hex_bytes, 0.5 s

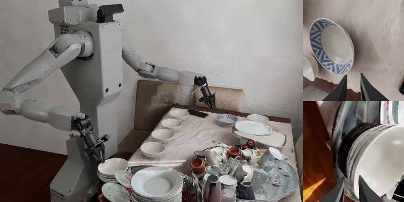R -244 805 1350, 45 85 -28, 69 -53 -49, 20. L 444 827 2133, 42 86 -29, -71 51 49, 19. Camera 935, 0 34 94, 100 0 0

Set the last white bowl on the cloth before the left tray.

7F48297EF8167FB80DFFF7FE8038038027F980EC81
